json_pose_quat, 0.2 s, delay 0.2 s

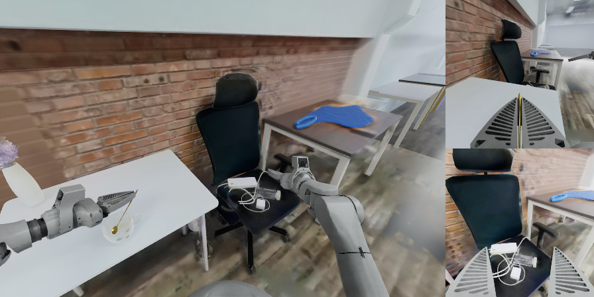R 534 -236 131, 91 0 -42, -1 -100 0, 119. L 365 381 146, 78 -55 -29, -58 -82 0, 4. Base. Camera -121 27 637, 86 2 -51, 2 -100 0
{"right": {"position": [0.534, -0.236, 0.131], "rotation": [0.000, 0.844, -0.003, 0.537], "gripper": 0.119}, "left": {"position": [0.365, 0.381, 0.146], "rotation": [0.182, 0.766, -0.241, 0.568], "gripper": 0.004}, "base": [0.000, 0.000, 0.000]}

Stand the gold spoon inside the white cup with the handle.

{"right": {"rotation": [0.000, 0.844, -0.003, 0.536]}, "left": {"position": [0.361, 0.383, 0.140], "rotation": [0.184, 0.754, -0.239, 0.583], "gripper": 0.000}, "base": [0.000, 0.000, 0.001]}
